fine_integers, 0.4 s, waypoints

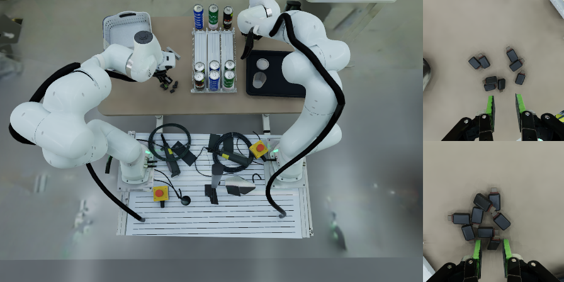R 627 -223 12, 0 0 -100, -38 -92 0, 30. L 340 241 71, 0 -1 -100, -67 -74 1, 34. Camera -242 6 1151, 24 0 -97, -1 -100 0
62742,-22309,1228,-30807,6125,36,2971,33975,24053,7128,29227,-11213,100,3417

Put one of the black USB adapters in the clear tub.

62939,-22325,628,-30829,6105,-21,2995,33796,24890,6385,29302,-11250,35,3406
